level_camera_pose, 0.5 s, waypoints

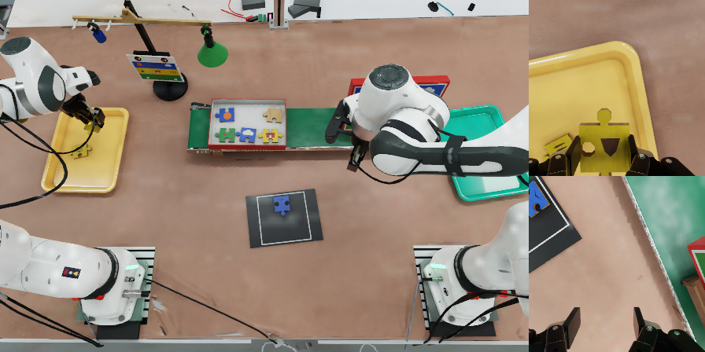R 241 856 344, 5 100 -7, 44 4 90, 60. L -602 920 511, -2 100 -3, 97 1 -24, 51. Camera 1042, -3 95 32, 100 3 0
R560714336505600493544504590060 L350730378498600497597501476051

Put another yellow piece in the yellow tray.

R537715343504600495536504593061 L340744383500600500599500489010
